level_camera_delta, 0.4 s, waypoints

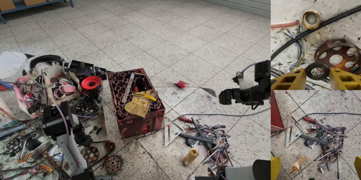R 433 518 406, 0 88 48, 100 0 0, 94. L -344 936 374, 2 100 -7, 96 -4 -27, 29. Camera 1007, -1 74 67, 100 2 0

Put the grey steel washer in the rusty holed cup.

R500500500500500500501 L526508465506499502471
